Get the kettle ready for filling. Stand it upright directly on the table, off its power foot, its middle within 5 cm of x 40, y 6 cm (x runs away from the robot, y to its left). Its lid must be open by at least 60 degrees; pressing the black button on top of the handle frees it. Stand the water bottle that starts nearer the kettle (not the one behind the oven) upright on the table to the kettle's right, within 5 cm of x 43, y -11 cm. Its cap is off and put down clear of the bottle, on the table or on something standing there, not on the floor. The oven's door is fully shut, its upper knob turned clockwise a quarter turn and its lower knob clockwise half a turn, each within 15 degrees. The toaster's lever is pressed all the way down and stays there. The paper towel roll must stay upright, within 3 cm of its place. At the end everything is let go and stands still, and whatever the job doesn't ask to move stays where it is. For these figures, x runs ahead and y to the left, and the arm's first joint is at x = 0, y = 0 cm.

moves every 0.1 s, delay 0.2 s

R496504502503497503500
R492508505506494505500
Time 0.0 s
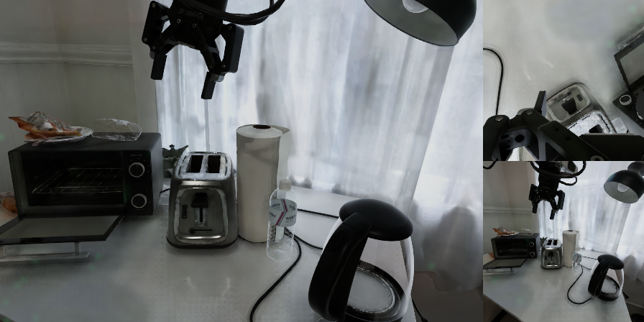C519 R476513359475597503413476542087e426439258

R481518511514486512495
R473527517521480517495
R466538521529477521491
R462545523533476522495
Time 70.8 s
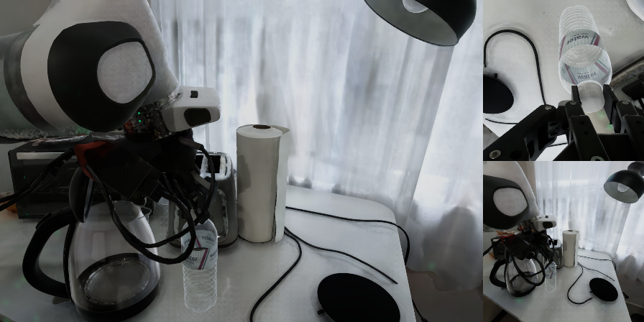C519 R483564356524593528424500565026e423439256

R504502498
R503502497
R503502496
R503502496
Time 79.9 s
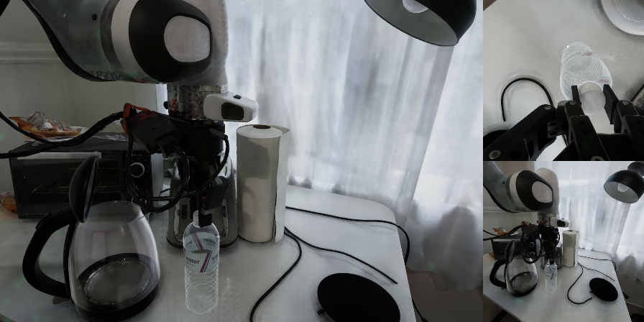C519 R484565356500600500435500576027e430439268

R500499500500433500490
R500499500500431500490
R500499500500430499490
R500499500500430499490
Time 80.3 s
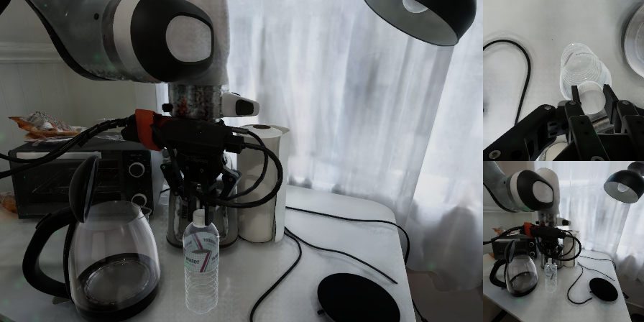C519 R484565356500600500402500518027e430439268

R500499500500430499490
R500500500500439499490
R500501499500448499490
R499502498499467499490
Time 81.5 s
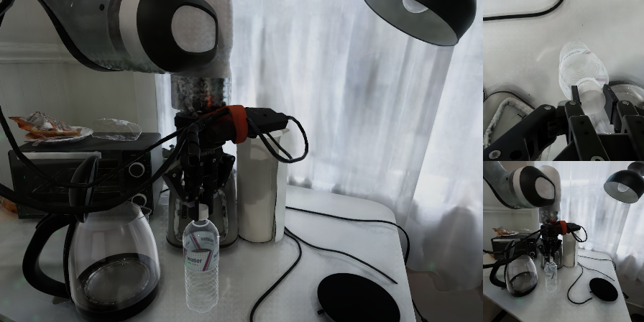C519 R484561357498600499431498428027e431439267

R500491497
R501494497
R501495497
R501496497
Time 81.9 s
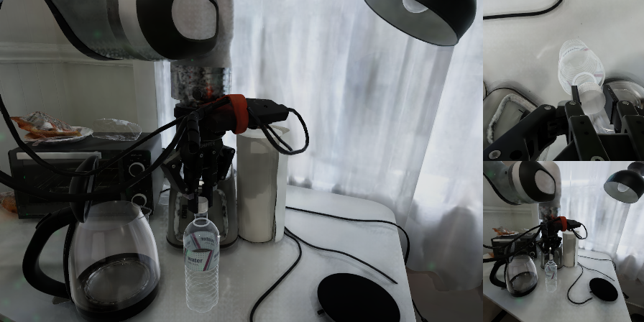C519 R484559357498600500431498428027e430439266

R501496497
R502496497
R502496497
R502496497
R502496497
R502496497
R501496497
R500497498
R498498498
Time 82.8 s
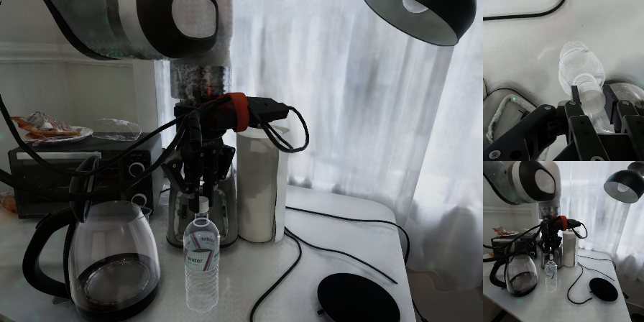C519 R485558357500600499432499426027e430439265

R498500497
R498501497
R498501497
R498501497
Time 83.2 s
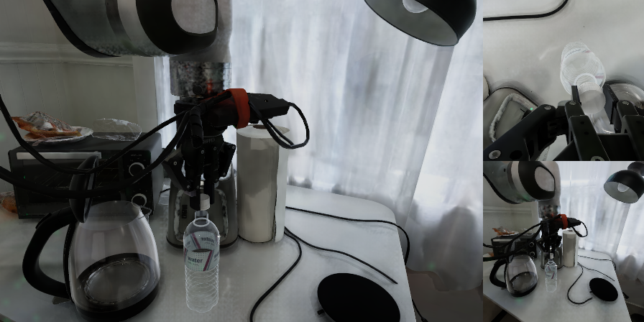C519 R485558357500600500433500426027e430439265

R498501497
R498501498
R498501498
R498501499
R498501499
hold
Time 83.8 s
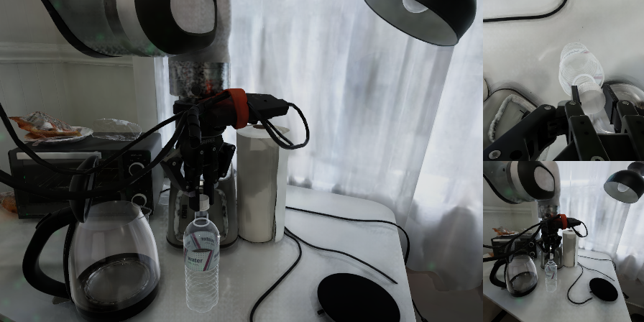C519 R484558356500600500432500427027e430439264

hold
hold
hold
hold
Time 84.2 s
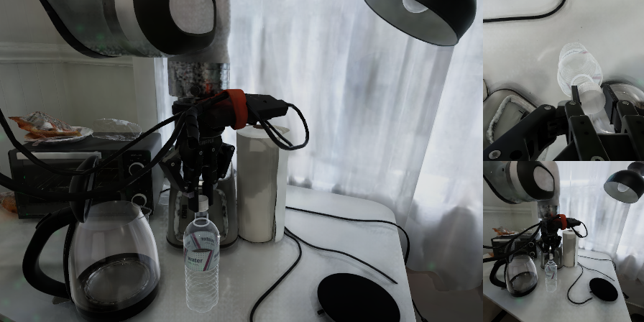C519 R484558356500600499432500427027e430439263

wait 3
R504500495501501500490
R508499488501502500490
R517498471501505500490
R526497456501507500490
R530501447501507500490
R529505443501507500490
R521526455501505500490
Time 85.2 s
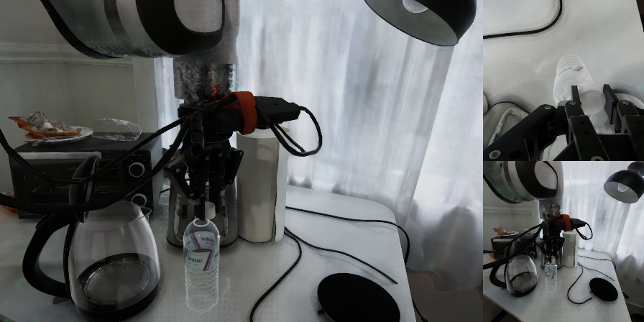C519 R490558346500600499427500431027e430439259

R515545467
R510567481
R509583488
R510592493
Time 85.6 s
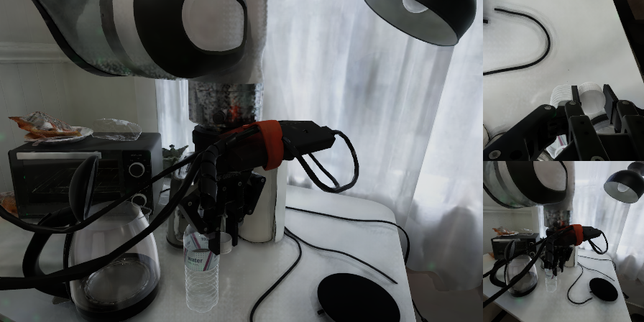C519 R495567334500600501424500435027e431440258

R511596495
R513584497
R515571498497499499490
R514553500497499498490
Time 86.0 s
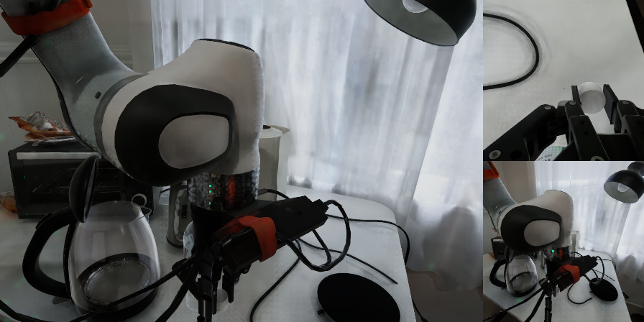C519 R494591332498600502423500436027e436442275

R515539503
R515527504
R514520503
R513516503
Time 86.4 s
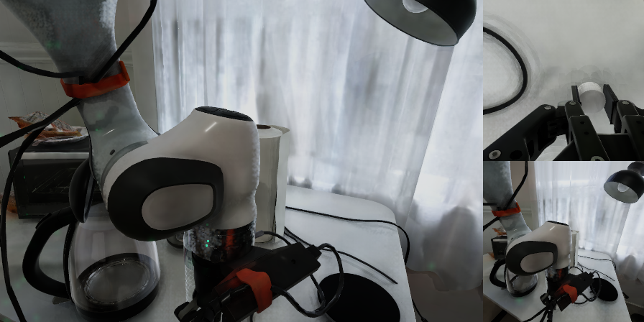C519 R495605331500600499424499435027e441447291

R511514503
R510512503
R510510502
R510508502
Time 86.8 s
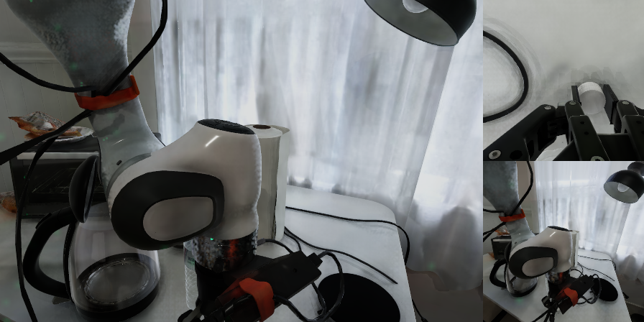C519 R495607331500600499424499435027e442448294

R510507502
R509507502501499500521
R509507502501499500521
R509507502501500500520
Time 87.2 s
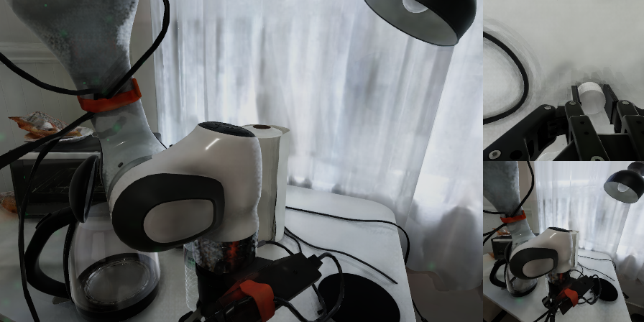C519 R495607331500600499424499435031e443449295

R509506502501500500512
R509506502
R508506502
R508506502
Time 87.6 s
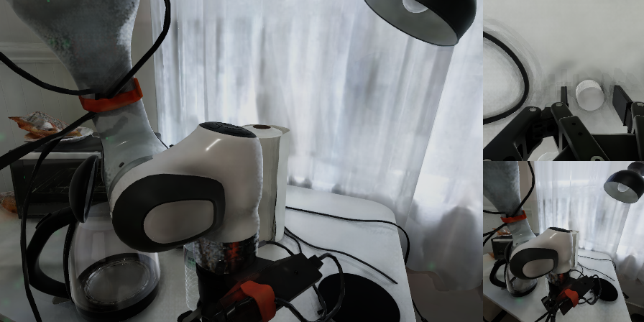C519 R496607331500600500424499435048e443449295

R508506502
R508506502
R508506502
R508506501
R506505501
R503504501
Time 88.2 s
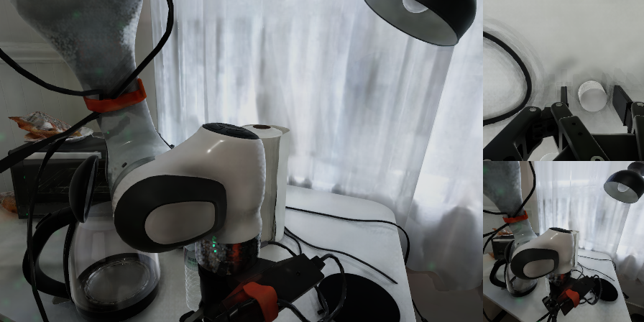C519 R497608331499600500424500435048e443449295

R501502501
hold
hold
hold
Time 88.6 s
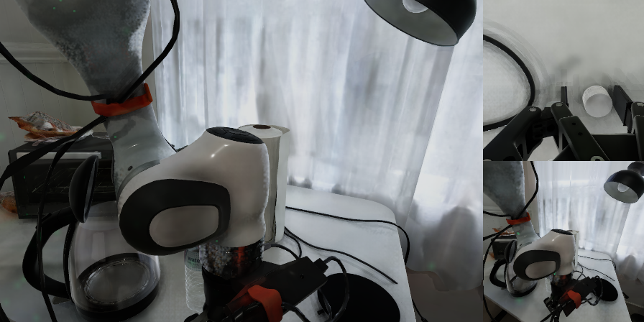C519 R497609331499600500424500435048e444450296

R501493500
R502485499
R503466496500500500511
R503446494500500500511
R498431493500501501517
R493423492501501502509
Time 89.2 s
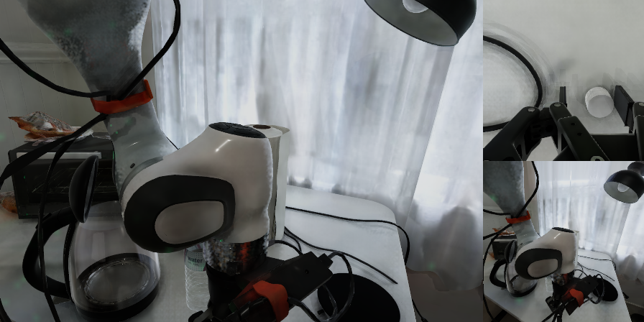C519 R501604331502600499425501434058e443448291

R488434491501502503510
R485449490501502503500
R484470490501502503500
R484486490
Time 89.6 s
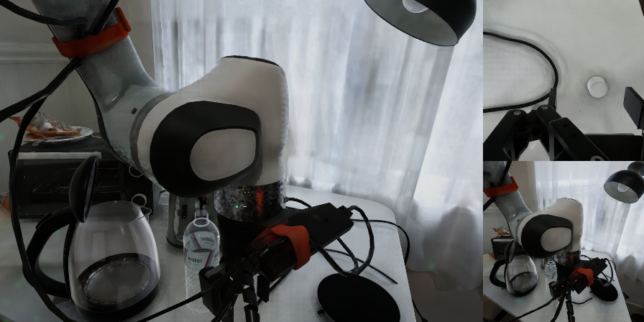C519 R504585331502600501425502434069e438442276

R486496490
R488500490497501501500
R490500491497501501500
R491499492
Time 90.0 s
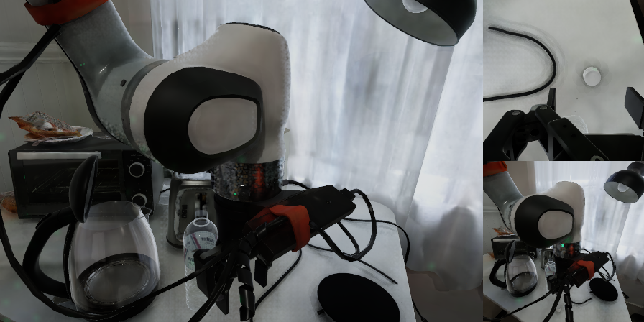C519 R502582331501600502425502434069e436440269

R491498493
R491498493
R491498493
R491498493
R491498493
R492498494
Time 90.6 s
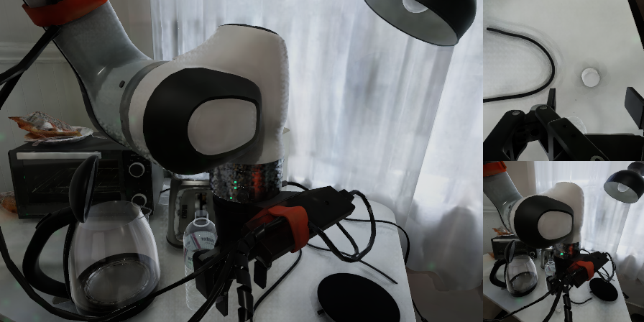C519 R502582330501600501424502434069e436440269

R493498496
R495498498
R497499499
R498499499
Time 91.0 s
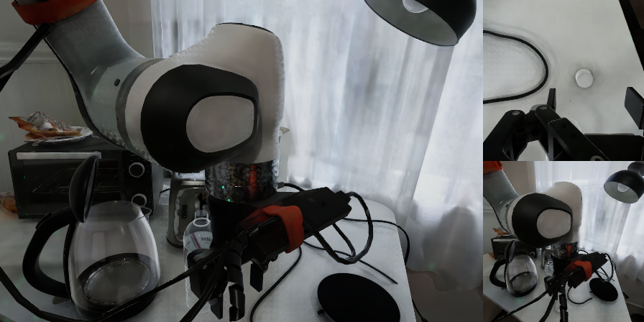C519 R500582329500600500424500435069e435440268

hold
hold
hold
hold
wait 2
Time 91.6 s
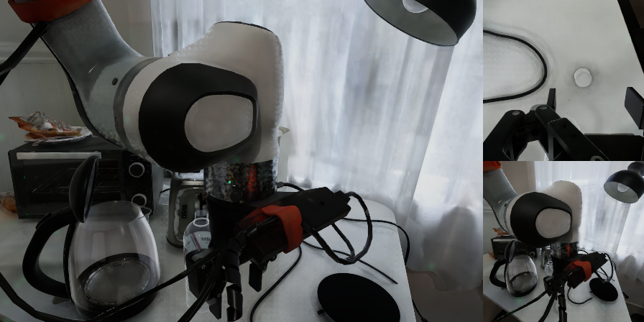C519 R500582329500600500424500435069e435440267

hold
hold
hold
hold
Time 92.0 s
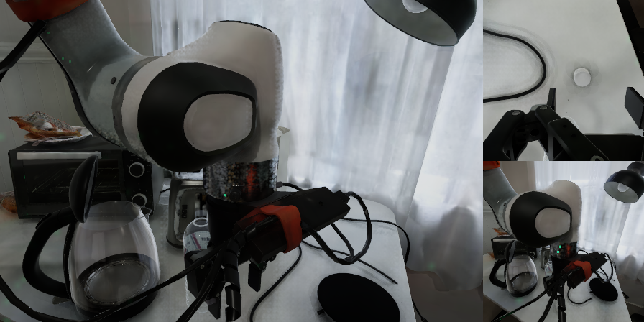C519 R500581329500600500424500435069e435440267

hold
hold
hold
hold
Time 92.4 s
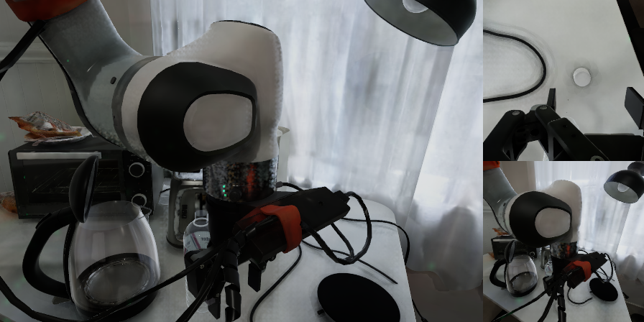C519 R500581329500600500424500435069e435440267

done
